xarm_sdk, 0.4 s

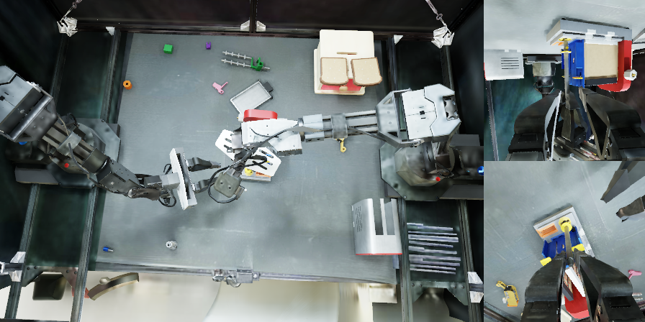R -35 -2 136, 1 1 -100, 48 88 1, 8. L -60 73 115, 29 -86 -42, 95 33 -1, 21. Camera -277 1 1035, 26 2 -97, 4 -100 -1
right.set_servo_cartesian([-35.5, -2.3, 135.8, 179.4, 0.2, 151.6])
right.set_gripper_position(108)
left.set_servo_cartesian([-59.6, 73.2, 115.3, -178.5, 65.0, 110.4])
left.set_gripper_position(300)

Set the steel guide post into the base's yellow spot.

right.set_servo_cartesian([-35.7, -3.8, 130.8, 179.7, 0.5, 151.5])
right.set_gripper_position(0)
left.set_servo_cartesian([-59.5, 73.2, 115.3, -178.4, 65.0, 110.5])
left.set_gripper_position(314)
